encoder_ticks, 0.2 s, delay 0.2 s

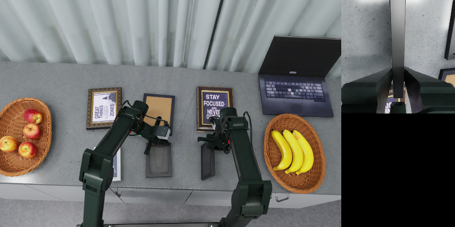R joints 0 102 82 -69 -13 4, 329 -207 106, 1 22 -98, 6 97 22, 16. L joints -20 125 99 -62 53 87, 349 -25 100, -26 -77 -58, 95 -31 -2, 0. Camera -8 2 1135, 43 -4 -90, -1 -100 4
2042,3206,2983,1264,1899,2092,16,1820,3475,3170,1338,2655,3036,0

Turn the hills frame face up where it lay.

2216,3280,3052,1165,2282,2292,0,1890,3460,3215,1185,2647,3152,0
